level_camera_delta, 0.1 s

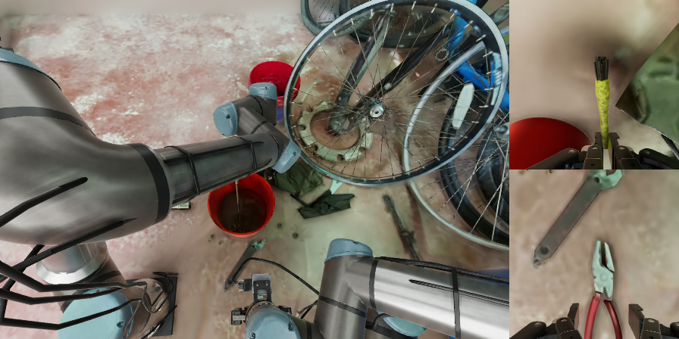R 35 684 -81, -1 100 0, 100 1 4, 56. L 59 689 294, 8 86 -50, 99 0 15, 10. Camera 743, 3 89 45, 100 -3 0

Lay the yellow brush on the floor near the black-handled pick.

R500500500500500500499 L497488506501500500490
